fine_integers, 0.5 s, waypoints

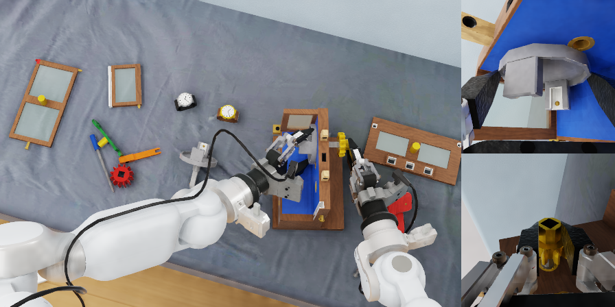R 581 -46 135, 85 44 -27, -26 -8 -96, 20. L 559 31 137, 78 -53 -34, -48 -14 -87, 78. Camera 85 59 1417, 31 9 -95, 27 -96 0
58138,-4646,13531,-16023,10301,-7190,1996,55920,3073,13694,-14774,18087,-15728,7790

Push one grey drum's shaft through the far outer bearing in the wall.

57660,-3316,13551,-15941,10573,-7459,1616,55936,2986,13698,-14845,18165,-15703,3669
